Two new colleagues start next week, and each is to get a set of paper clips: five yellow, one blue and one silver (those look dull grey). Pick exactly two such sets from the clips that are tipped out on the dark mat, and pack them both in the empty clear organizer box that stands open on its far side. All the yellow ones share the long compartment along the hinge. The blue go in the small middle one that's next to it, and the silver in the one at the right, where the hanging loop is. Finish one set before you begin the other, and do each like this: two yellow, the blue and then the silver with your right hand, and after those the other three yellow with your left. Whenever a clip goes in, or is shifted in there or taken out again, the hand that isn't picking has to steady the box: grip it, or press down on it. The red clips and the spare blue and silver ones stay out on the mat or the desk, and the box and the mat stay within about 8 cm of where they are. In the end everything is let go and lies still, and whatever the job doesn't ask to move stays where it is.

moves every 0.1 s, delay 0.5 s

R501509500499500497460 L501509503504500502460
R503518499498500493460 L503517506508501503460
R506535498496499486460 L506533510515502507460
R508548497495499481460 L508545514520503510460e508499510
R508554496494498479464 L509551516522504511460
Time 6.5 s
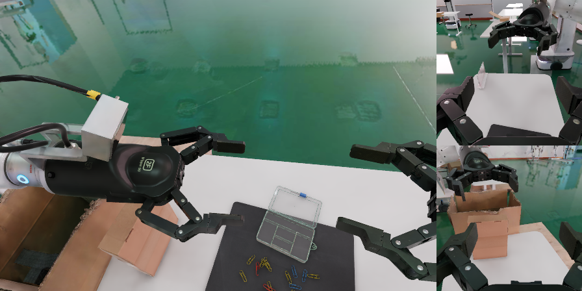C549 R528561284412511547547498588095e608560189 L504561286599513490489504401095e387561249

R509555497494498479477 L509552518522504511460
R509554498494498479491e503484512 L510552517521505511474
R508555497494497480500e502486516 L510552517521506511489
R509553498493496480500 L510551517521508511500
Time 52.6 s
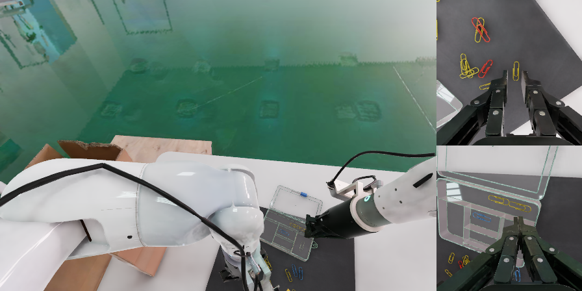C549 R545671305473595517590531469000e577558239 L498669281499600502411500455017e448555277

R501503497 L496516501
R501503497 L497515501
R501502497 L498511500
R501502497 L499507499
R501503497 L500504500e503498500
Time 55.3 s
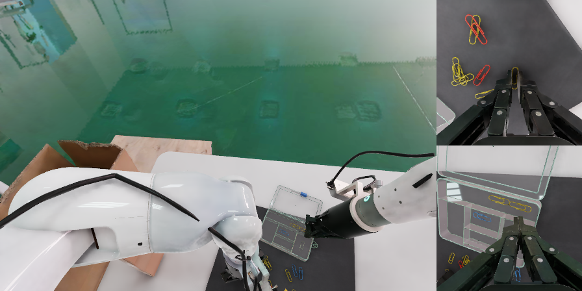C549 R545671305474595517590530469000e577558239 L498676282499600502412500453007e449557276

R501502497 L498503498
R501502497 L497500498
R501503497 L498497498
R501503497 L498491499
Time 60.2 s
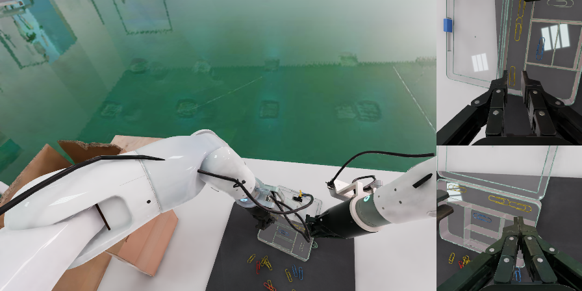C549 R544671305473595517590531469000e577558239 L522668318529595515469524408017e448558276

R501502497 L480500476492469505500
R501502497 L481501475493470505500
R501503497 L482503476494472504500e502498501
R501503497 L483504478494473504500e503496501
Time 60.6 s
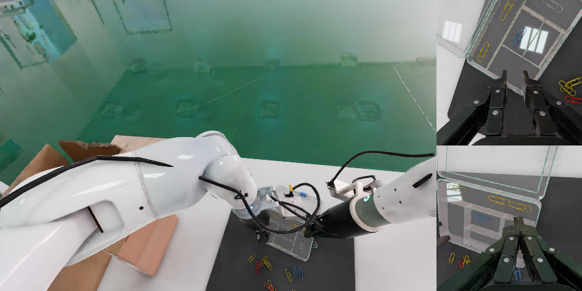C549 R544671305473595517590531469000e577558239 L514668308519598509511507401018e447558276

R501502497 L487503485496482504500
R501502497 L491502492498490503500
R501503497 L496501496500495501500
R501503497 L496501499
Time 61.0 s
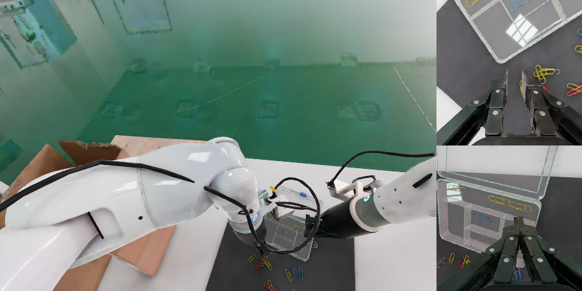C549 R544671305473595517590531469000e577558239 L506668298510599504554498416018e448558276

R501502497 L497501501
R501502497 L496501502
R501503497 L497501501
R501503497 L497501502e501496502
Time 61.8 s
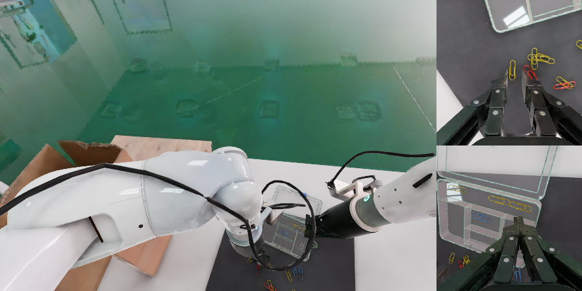C549 R544671305473595517590531469000e577558239 L502669291505600501573497431018e449558276

R501503497
R501502497 L500506499
R501502497 L500512499
R501502497 L500516499
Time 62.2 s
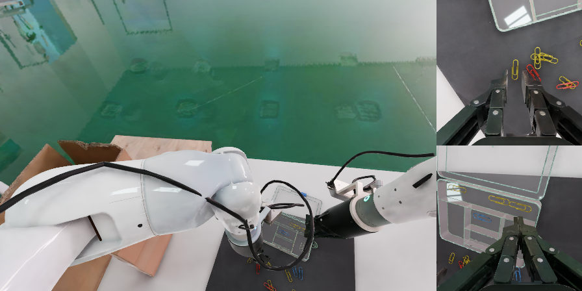C549 R544671305473595517590531469000e577558239 L501670292505600502573498432018e449557276

R501503497 L501515499
R501503497 L501512498
R501502497 L500509498
R501502497 L500505499500501501491e504498501
R501503497 L501502500500501501491e504496502
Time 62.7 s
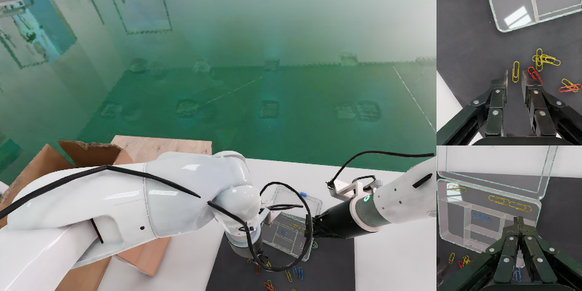C549 R544671305473595517590531469000e577558239 L501672292505600502573497432018e449558276

R501503497 L501502499500501500485
R501502497 L503502498499500499490
R501502497 L504502497499500499495
R501502497 L504502496499500499495
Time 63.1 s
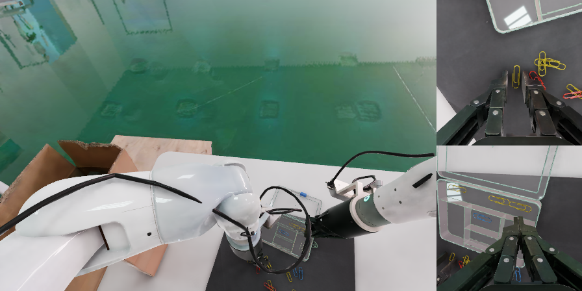C549 R544671305473595517590531469000e577558239 L501676292505600502573498432017e449561275

R501503497 L504502496500501499495
R501503497 L503502497
R501502497 L503502497
R501502497 L502502497
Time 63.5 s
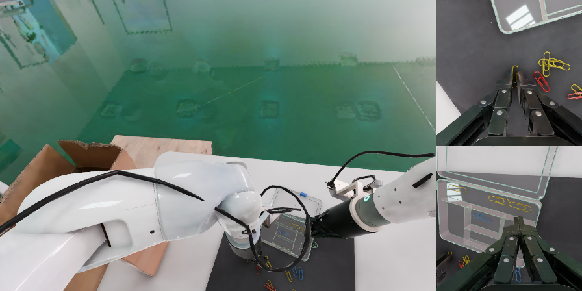C549 R544671305473595517590531469000e577558239 L501676293504600502573499431007e450559275

R501502497 L502502497
R501503497 L502502497
R501503497 L502499497
R501502497 L502497497
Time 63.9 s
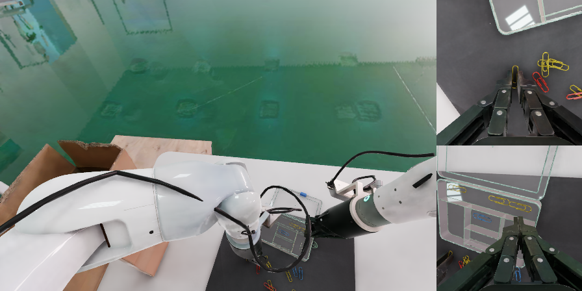C549 R544671305473595517590531469000e577558239 L501676293504600502573498431007e450559275

R501502497 L501491497
R501502497 L500487500
R501503497 L501483501
R501503497 L500481500
R501502497 L500488500
R501502497 L500496500
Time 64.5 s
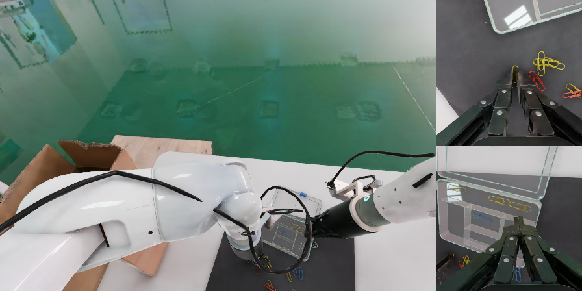C549 R544671305473595517590531469000e577558239 L501676292505600501572498431007e450559275

R501502497
R501503497
R501503497
R501502497
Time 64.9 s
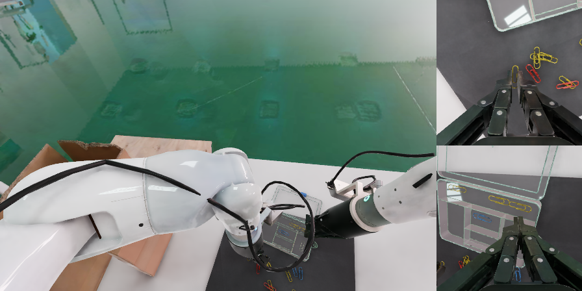C549 R544671305473595517590531469000e577558239 L502669292505600502572498431007e449556277

R501502497
R501503497
R501503497 L504497504501505499494
R501502497 L508495507501510498494
R501502497 L516496516504520495494
R501502497 L521498522506528493495
R501503497 L523500524507530493494
R501503497 L522501524508529494494
R501502497 L523501524509529494494
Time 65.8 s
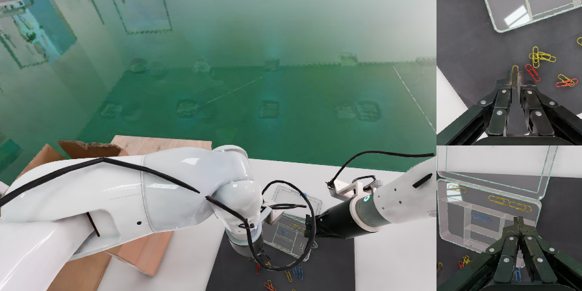C549 R544671305473595517590531469000e577558239 L502668292505600502569497427007e449555277

R501502497 L523501523510529494495
R501502497 L522502523511529495495
R501503497 L523503523512529495495
R501503497 L522503521511527496495
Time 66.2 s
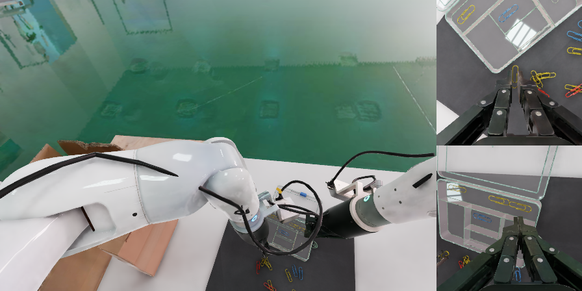C549 R544671305473595517590531469000e577558239 L512667301516599506533500406007e447554277

R501502497 L522503519511524496495
R501502497 L517502513508516496495
R501503497 L510502507505510498495
R501503497 L504509504502504499495
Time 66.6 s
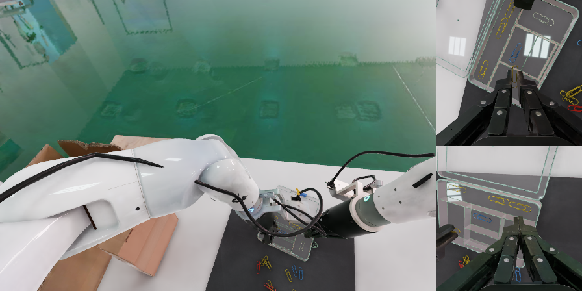C549 R544671305473595517590531469000e577558239 L521667310527596511489514402007e446556277

R501502497 L503516502
R501502497 L501516498
R501502497 L502510498
R501503497 L502504500500501500514
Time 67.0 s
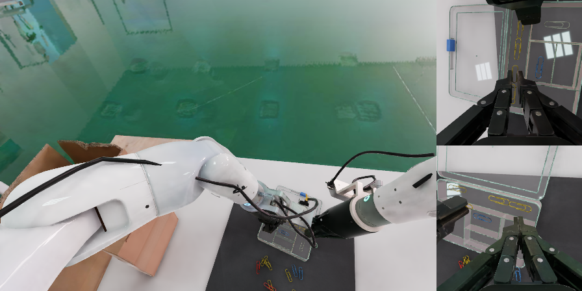C549 R544671305473595517590531469000e577558239 L529668317536592514461528412007e447558276

R501503497 L501502500500500500507
R501502497
R501502497
R501503497
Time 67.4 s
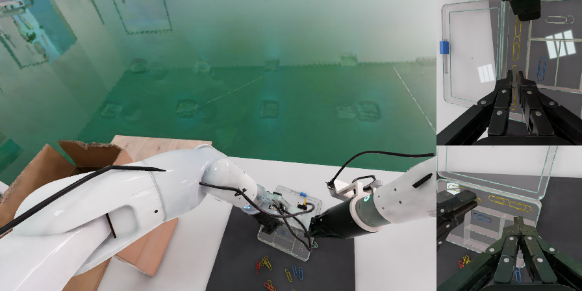C549 R544671305473595517590531469000e577558239 L529673317537592514460529413007e448561275

R501503497
R501502497
R501502497
R501502497
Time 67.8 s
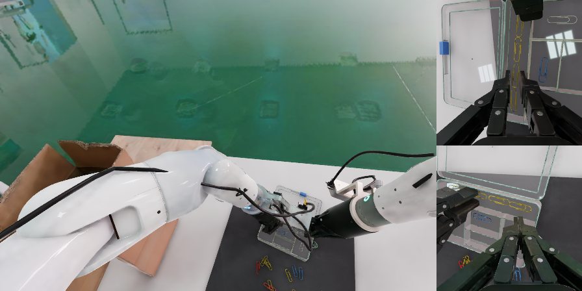C549 R544671305473595517590531469000e577558239 L529674318537592515460530413011e449561274

R501503497
R501503497 L500491499
R501502497 L500481499
R501502497 L499482490497495500530
R501503497 L495489481494488501530
R501503497 L494496457489477502521
R501502497 L494498442485469503505
R501502497 L494502434484466503500
R501503497 L494504432484464504500
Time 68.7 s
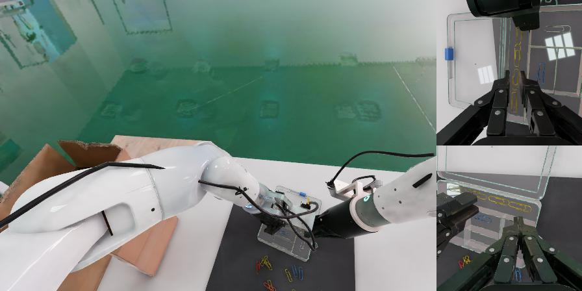C549 R544671305473595517590531469000e577558239 L531669316537592514462528412016e448559275

R502503497 L496505447488473503500
R501502497 L498505464493482502500
R501502497 L499503486498493501500
R501502497
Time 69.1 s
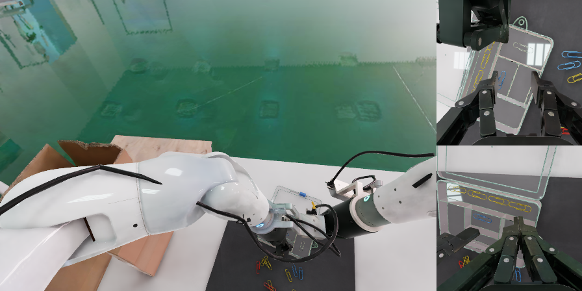C549 R544671305473595517590531469000e577558239 L529668299532594509493512401041e446559276

R502503497 L500499503
R502503497 L500499502
R501502497
R501502497
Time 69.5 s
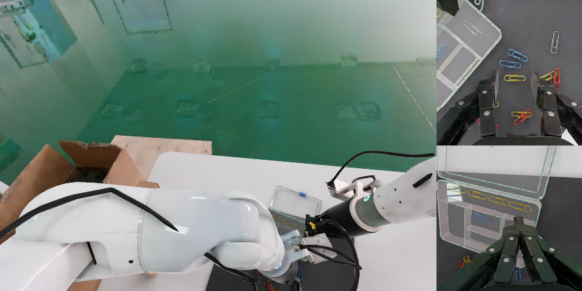C549 R544671305473595517590531469000e577558239 L527670281526596505525498403041e448562274

R502502497
R502503497
R501502497 L501506501
R501502497 L501512500
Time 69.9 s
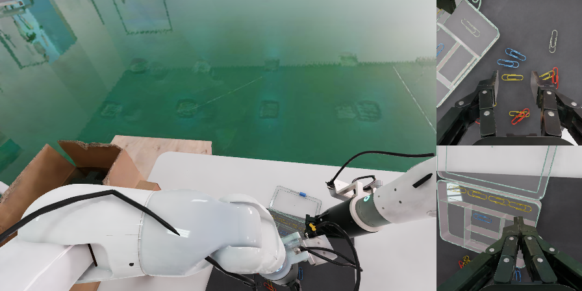C549 R544671305473595517590531469000e577558239 L527670281526596505525498403041e449563273

R502503497 L499515499
R502503497 L498516498500500501500
R501502497 L499512499
R501502497 L500508498
R502503497 L500504499500500500490
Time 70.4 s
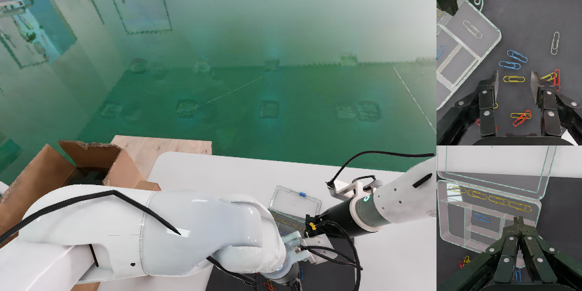C549 R544671305473595517590531469000e577558239 L528671281526596506526499403041e449563273

R502503497 L499503500500500500490
R501502497 L499502499500500500462
R501502497 L498502499500500500467
R502502497 L498502499500500501473
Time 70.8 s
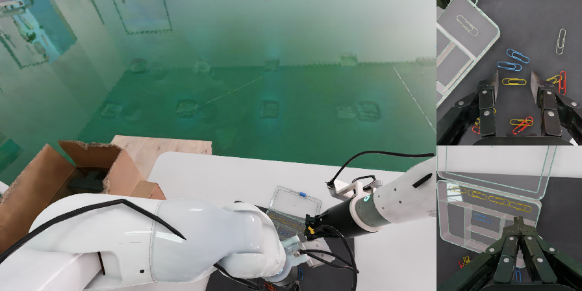C549 R544671305473595517590531469000e577558239 L528676281526596506526499403041e450566272

R502503497 L498502499500500501473
R501502497 L498502500500500500473
R501502497 L498502500
R502503497 L498502499
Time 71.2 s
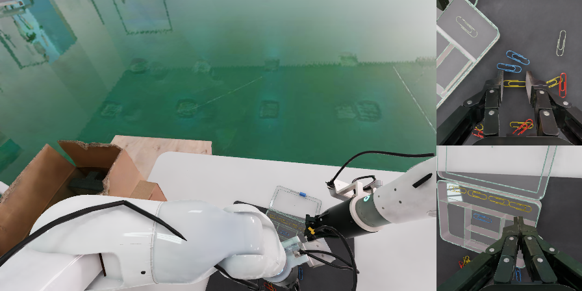C549 R544671305473595517590531469000e577558239 L528676281526596506526499403028e450566271

R502503497 L498502499
R502502497 L498502499
R502502497 L498502499
R502502497 L498500499
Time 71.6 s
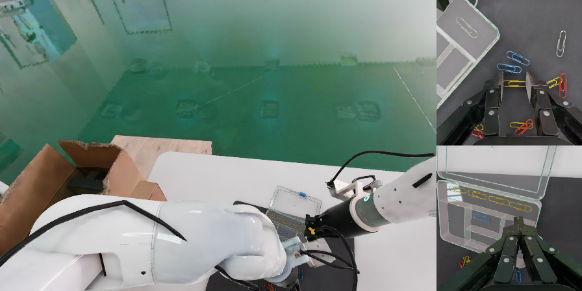C549 R544671305473595517590531469000e577558239 L528676281526596506526499403028e450566271

R502502497 L498499499
R501502497 L498493500
R501502497 L499487500
R502503497 L500482502
R502503497 L500481502
R502502497 L500488502
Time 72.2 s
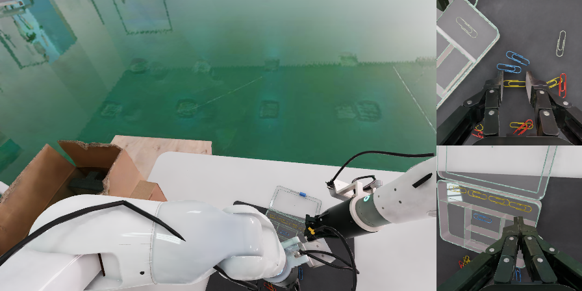C549 R544671305473595517590531469000e577558239 L528676281526596506526499403028e449566272

R502502497 L500496501
R502502497
R502502497
R502502497
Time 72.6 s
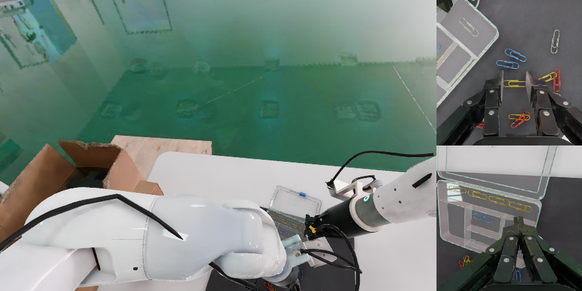C549 R544671305473595517590531470000e577558239 L527671281526596506526499403028e449564273

R501502497
R501502497
R502503497
R502503497 L500496509499495500490
R502502497 L498493518498489499490
R502502497 L496494537497479497490
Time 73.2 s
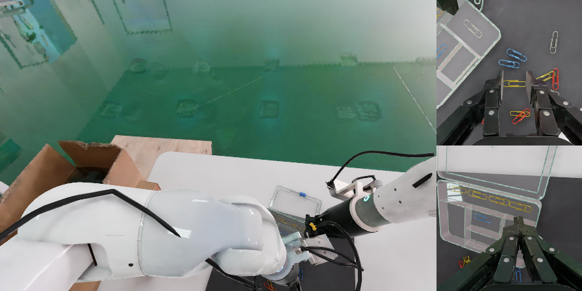C549 R544671305473595517590531469000e577558239 L527669281526596506526499403028e449562274

R502502497 L493498549496472496490
R502502497 L491500557495469496490
R502502497 L493501556495469495490
R501502497 L494501552495470494490
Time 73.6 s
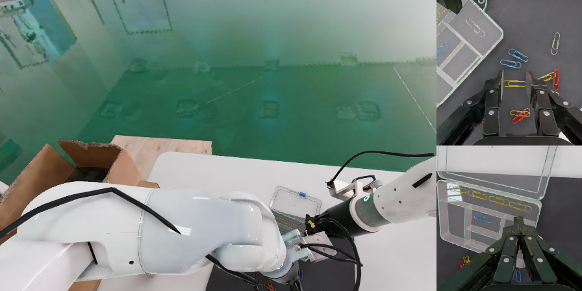C549 R544671305473595517590531469000e577558239 L527668283526596506531498405028e449562274

R501502497 L496502547496473494490
R502503497 L498502533497481496490
R502503497 L501501520498489497490
R502502497 L504505508499495498490
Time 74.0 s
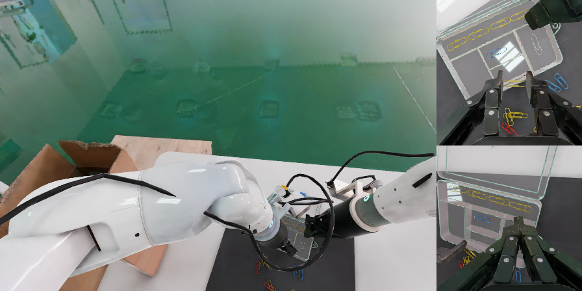C549 R544671305473595517590531469000e577558239 L524668302527596511565490424028e447561274

R502502497 L502509503
R502502497 L502509498
R502502497 L500507499
R502502497 L500504500500501500514
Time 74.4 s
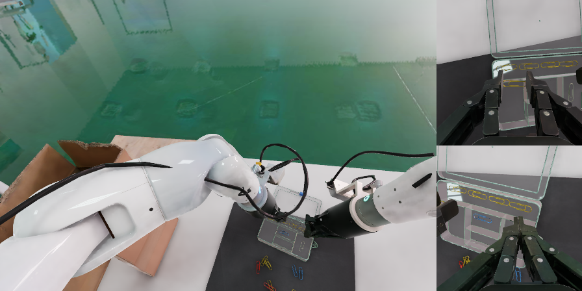C549 R544671305473595517590531469000e577558239 L522669319529594515585482450028e449561274

R502502497 L500503500500501500506
R501502497
R501502497 Le501495502
R502503497 Le501495502
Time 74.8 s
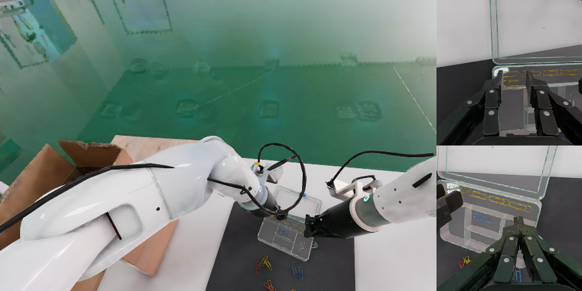C549 R544671305473595517590531469000e577558239 L523671320530594516586480453028e450562274

R502503497
R502502497
R502502497
R502502497
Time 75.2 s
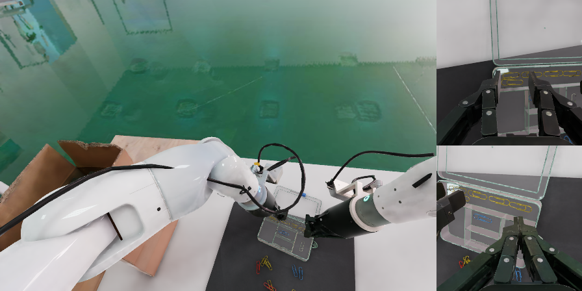C549 R544671305473595517590531469000e577558239 L523672320530594515586480453035e450562274

R502502497
R502502497
R502502497
R502502497 L500494500
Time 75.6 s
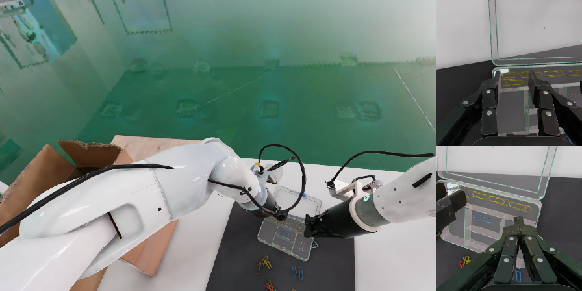C549 R544671305473595517590531469000e577558239 L523672320530594515586480453034e450561274

R502502497 L500488500
R501502497 L500487499498497497466
R501502497 L498491497495494494466
R502498497 L494496496489487488477
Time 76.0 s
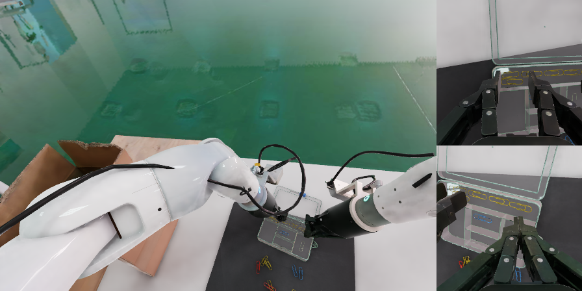C549 R544671305473595517590531469000e577558239 L523672320530594515586480452034e450561274

R502494497 L494500494485483483500
R495490493501495498518 L492502496483482483500
R489487491503490496518 L492503495483483484500
R476492482505480492515 L497501496487488489500
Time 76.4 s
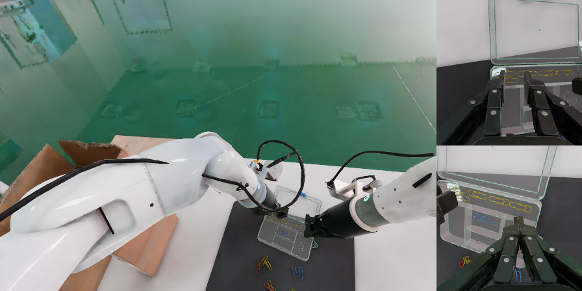C549 R544671305473595517590531469000e577558239 L523668320533593514587477456014e447560275

R468497476506473488500 L497503496492492493500
R460500472506470487500 L504503497496497496500
R460501472506469487500 L502509497e505501500
R462502475505471489500 L502508497
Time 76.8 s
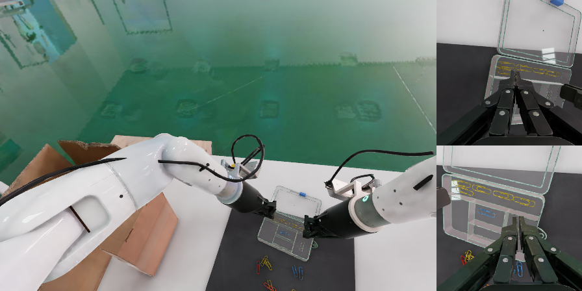C549 R542668304474595516592529474008e579557238 L521668318550587505586452482000e438564273

R465504477503473489500 L504505499
R476505484502481492500 L502504500
R484504490502488495500 L501503498
R497503495501495497500 L500503498
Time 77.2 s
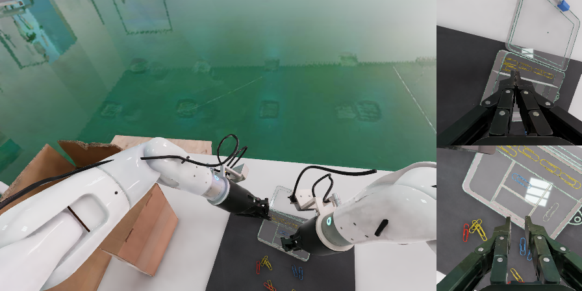C549 R528667294483597516598515511017e578557239 L519670317557582501582443495000e436566272

R499501496 L500503498
R502500499 L500503497
R502500500 L500503497
R502500500 L499503497
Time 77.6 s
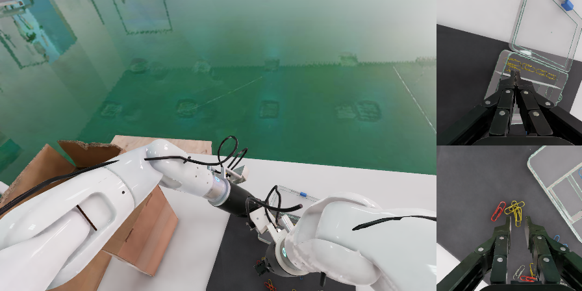C549 R515669286490598517591502542017e568558244 L520671317557582501582443496000e438566272

R502500500 L499503497
L499503497
L499503497
L499503497
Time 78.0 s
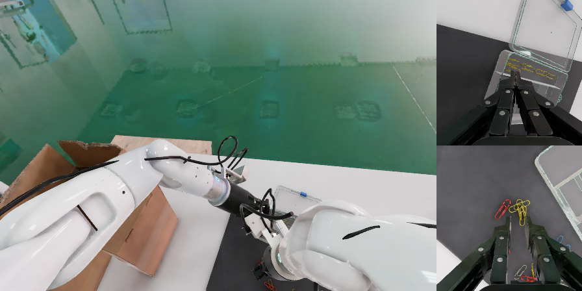C549 R514669285491598517589500545017e567559244 L520671318557582501582443496000e439566272

R503504502 L499503497
R506508503498500500500 L499504497
R504513502 L499504497
R501514501 L499504497
R497511499 L499504497
R499506500 L499504497
R498503500500500500492 L499504497
R498501500500500500492 L499504497
R498501500500500500485 L499504497
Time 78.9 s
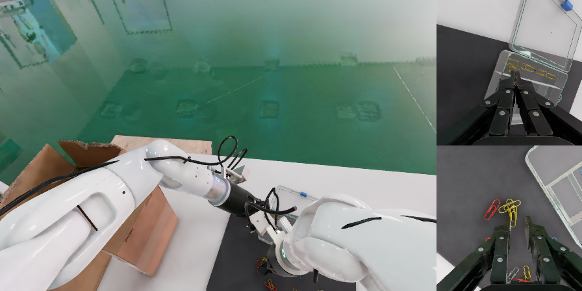C549 R517673286492599515590501545017e567559244 L520671318558582501582443496000e439566272

R498501500500500500489 L499503497
L499503497
L499504497
L499504497
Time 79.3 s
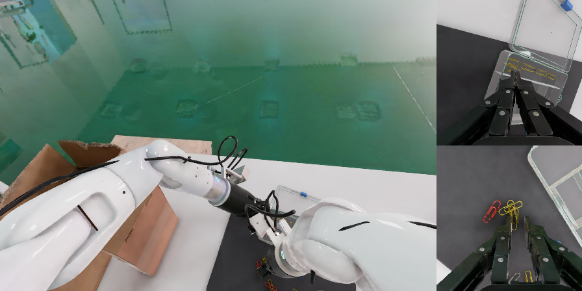C549 R517675286492599515590501544013e566561243 L520671318558582501582442496000e439566272

L499504497
L499503497
L499503497
L498504497
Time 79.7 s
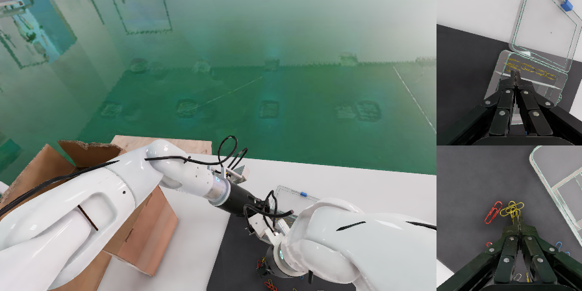C549 R516675287492599515590501545000e566561244 L520671318558582501582442496000e439566272

L498504497
R500499498500500500518 L499504497
R500499498500500500518 L499504497
R500500498500500500515 L498503497
R503501500 L498503497
R503502500 L498504497
R503502500 L498504497
R502502500500500500492 L498504496
R502502500500500500492 L498504497
R502501499500500500485 L498504497
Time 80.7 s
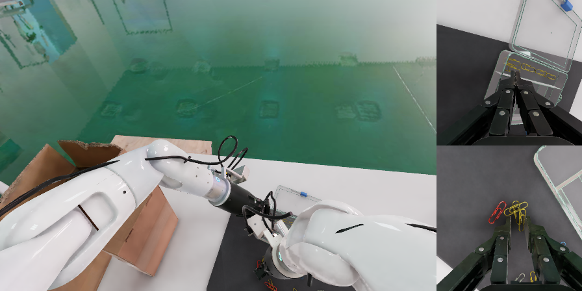C549 R515675286491599515590501544017e566561244 L520671318558582501582442496000e439566272

R500501499500500500489 L498504497
R499501498 L498504497
R500502498 L498504497
R500502498 L498503497
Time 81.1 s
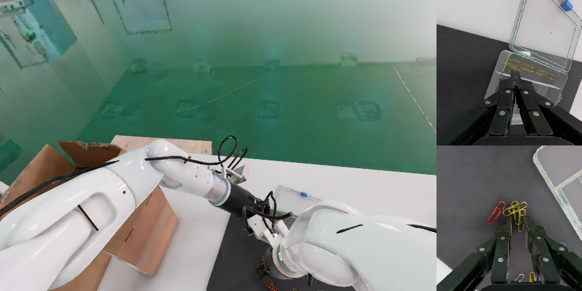C549 R516675286492599515590501545013e566561243 L520671318558582501582442496000e439566272

R499501498 L498503497
R499501498 L498504497
R500502498 L498504497
R500502498 L498504497
